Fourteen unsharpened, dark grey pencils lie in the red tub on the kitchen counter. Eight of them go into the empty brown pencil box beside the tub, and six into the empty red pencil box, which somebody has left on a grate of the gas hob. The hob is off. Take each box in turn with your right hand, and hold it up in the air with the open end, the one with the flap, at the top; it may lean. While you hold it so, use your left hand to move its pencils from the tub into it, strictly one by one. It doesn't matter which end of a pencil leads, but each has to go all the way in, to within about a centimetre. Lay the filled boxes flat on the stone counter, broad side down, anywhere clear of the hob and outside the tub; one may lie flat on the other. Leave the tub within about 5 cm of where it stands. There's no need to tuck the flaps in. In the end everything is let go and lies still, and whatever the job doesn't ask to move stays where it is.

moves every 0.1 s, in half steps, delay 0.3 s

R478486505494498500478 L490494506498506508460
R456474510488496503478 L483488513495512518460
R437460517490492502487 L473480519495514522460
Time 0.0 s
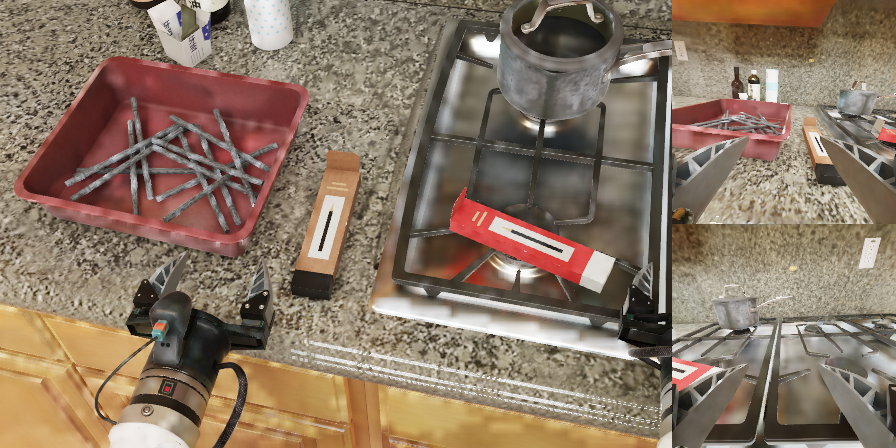C553 R582695375523519595597503476087e555702230 L457689381520510597598493481086e428700233

R431468517488490503500 L475478519495514522461
R429474517486490503500 L473480519495512522474
R456480510494494500500 L483488513497508512488
R454484510494492500500 L483490513497508512500
R441492513486488501500 L481490513495512518500
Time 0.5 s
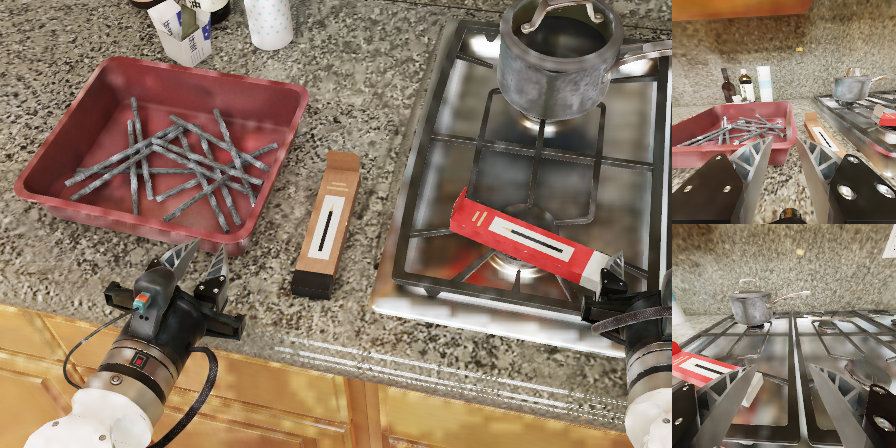C553 R569691377518531593598502481065e555704240 L452686384528519594595507470022e417697241

R425482520486484503500e634474574 L473480519495512522500
R450492510488490499500e613472557 L481488513497508514500
R442498511486488497500e585468568 L481488513497508514500
R435496515486486499500 L481490515493512518500
R429492519486486499500 L471482521495514520500
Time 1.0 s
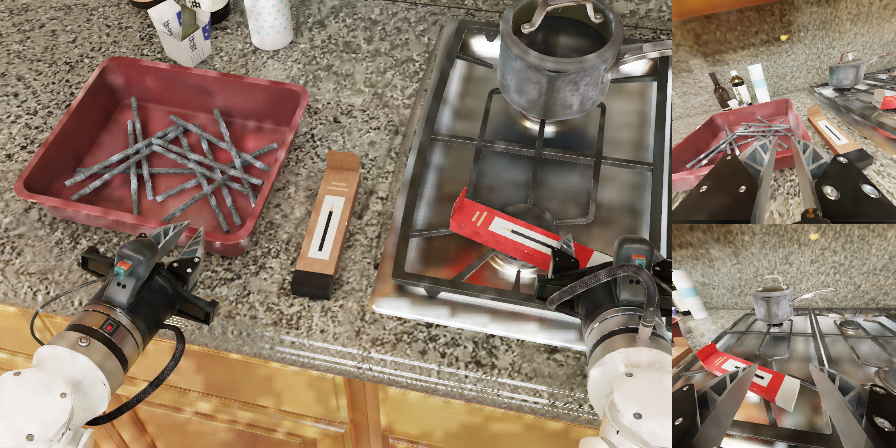C553 R556687380509539592599503489065e564702252 L448683387533527590590519461016e405691249

R455494512490492498500e529472559 L481490515497508512500
R455496512490494498500 L479490513497508514500
R443498515488496499500 L481490513493512518500
R425496518486494499500 L473484519493512520500
R453498512490496498500e499474556 L483492513497508512500
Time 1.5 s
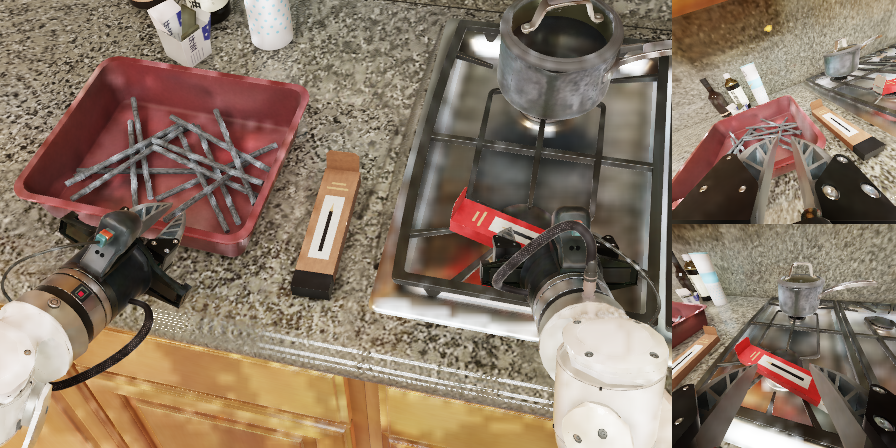C553 R541686383501549587600501498065e577695269 L444680390538535586582530452016e396683256

R455500512490498498500e503468558 L483492515497508514500e471450521
R447502515488502499500 L481492515493512518500e465436530
R429500517486502499500 L471484521495514522500
R471498517492504494500e556354583 L481494513497510514500
R465500516492506494500e503382568 L481494513495508514500
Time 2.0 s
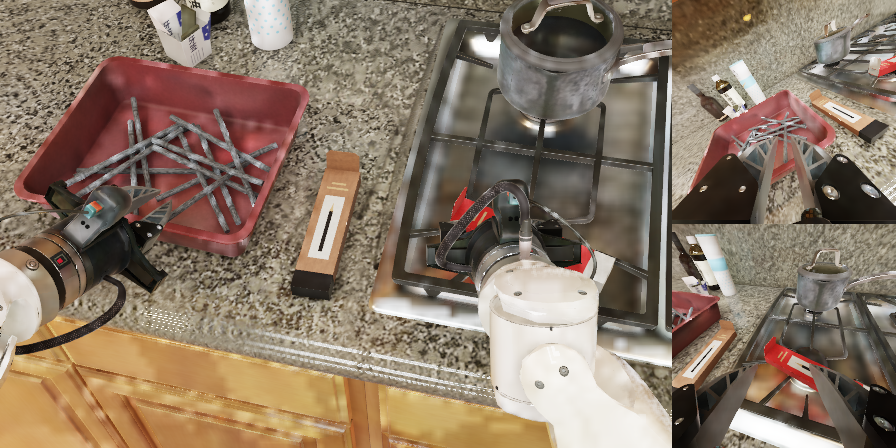C553 R526686386498559581600502501065e575686286 L439677394540545580572539442016e387671263

R447508515488510497500 L481492515493512518500
R435502519486510497500 L471480521495512522500
R463502516490508498500e462424542 L479490515497508514500
R465502518492510498500 L481490515497508512500
R447512517488512499500 L477492515495512518500
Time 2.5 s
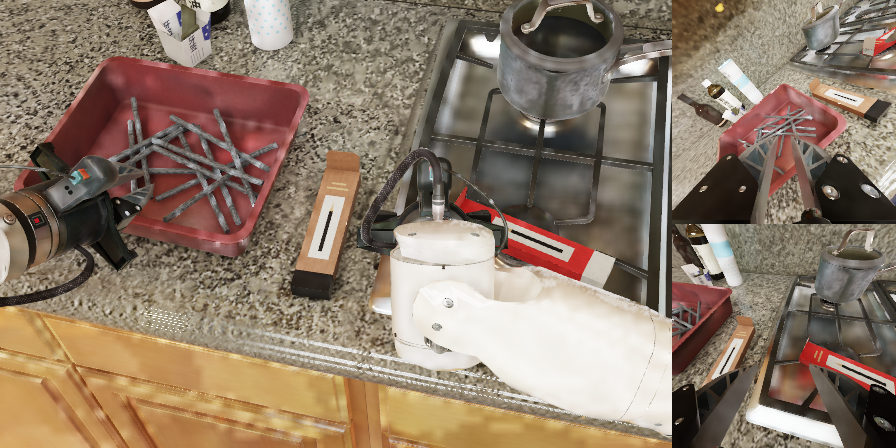C553 R513686389501566575600502497065e582655307 L435675397541554574559546434016e383659270

R431512517486512501500 L473484521495512520500
R467506516492510500500 L485490515495508512500
R469514516490510500500e447464515 L483490517495510514500
R451524514486510501500e425464516 L477490519495514520500
R443518519488510501500 L475484521495512520500
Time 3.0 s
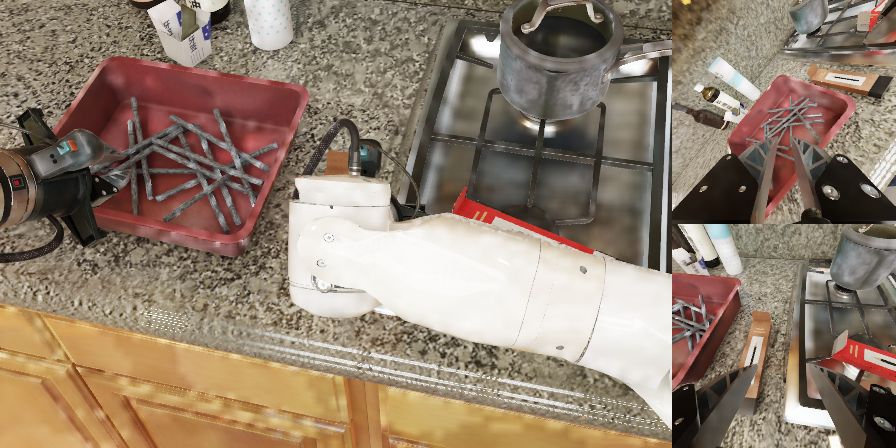C553 R497689392507574567599501489065e565641318 L430672401538563567544551427016e384654279

R459530518490510500500 L469482526493516524500
R461542516490508500500 L465482530491520528500
R476544509494504500500e458488500 L460480534489520531500
R490534504e480478499 L460482532489520531500
R504512508 L458484532489520531500e541430556
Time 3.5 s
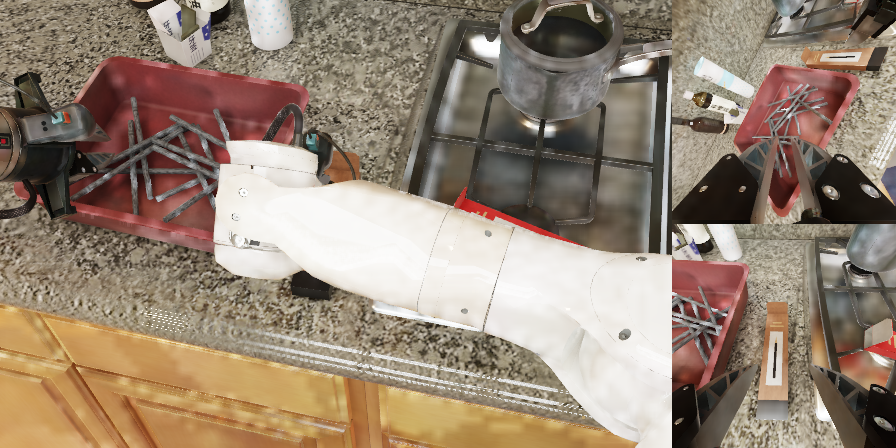C553 R485693395511580559598500482065e548636321 L425670405534573559525554419016e388649290

L458488532491518530500e542428548
L469492520493508520500
Re494472498 L477500515493506516500
Re492466498 L475504517495510516500
R502496504 L479504519495510514500
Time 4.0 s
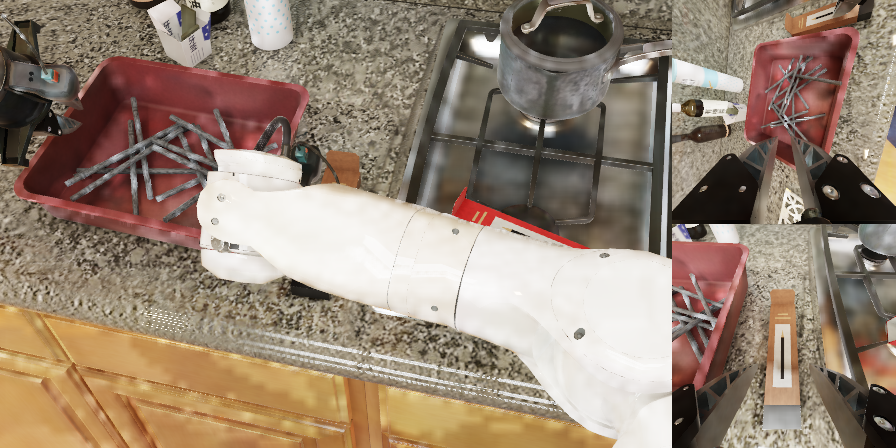C553 R482700397512582556598500480065e543634321 L415665414521586547492549413016e400635307

L479506511495506512500e525462515
L486506509496504508500e514470507
Re492468496 L482508509498502508500
Re492464496 L488512509498502506500
R504494504 L490510508
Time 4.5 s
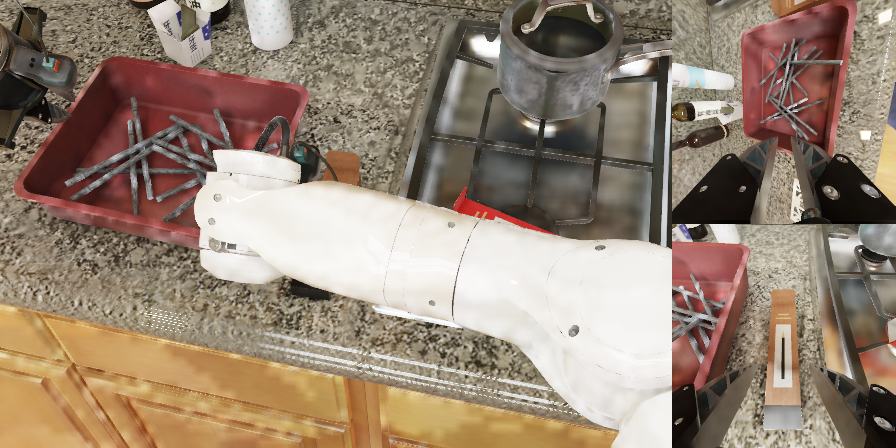C553 R482700397512582556598500480065e542630321 L411666417514590542479544413016e407628313

L492510508498502504500
L494506506
L496500502
L496498500
hold
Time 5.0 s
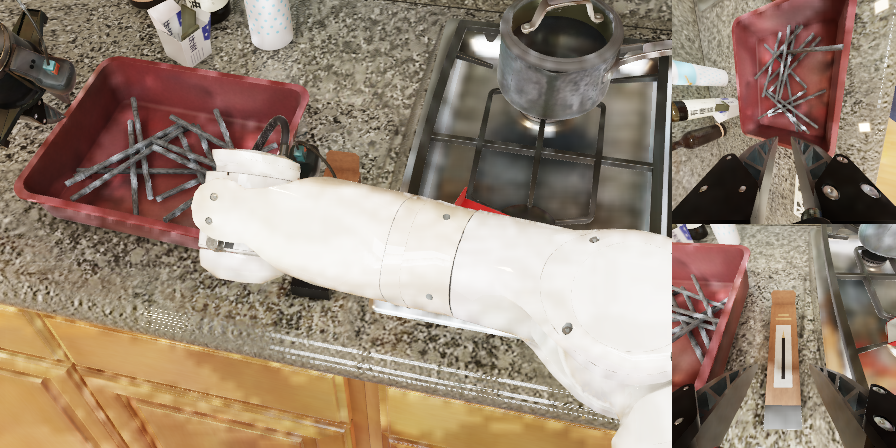C553 R482700397512582557598500480065e542627320 L409668419511591540476542413016e411625315

hold
hold
hold
R498512504
R498522508
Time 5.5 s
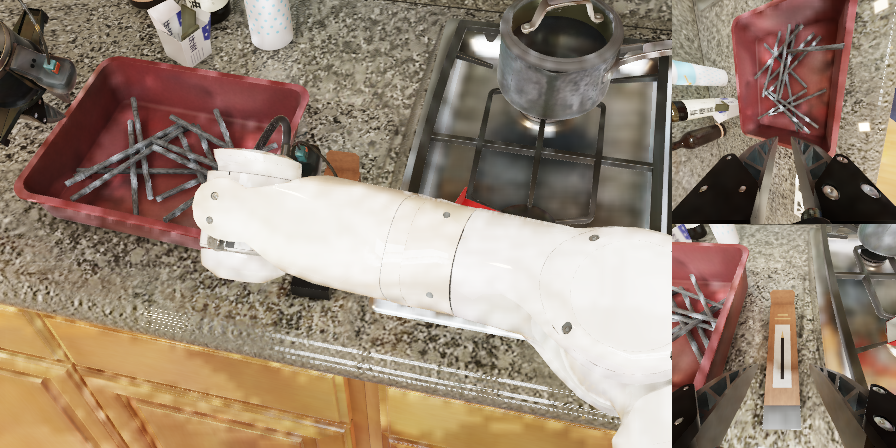C553 R482700397512582556598500480065e542626320 L409668420510591540475542412016e412625315

R503528512
R505526512
R504522508
R502514504e492496498
R502512504e490494498
R504510506
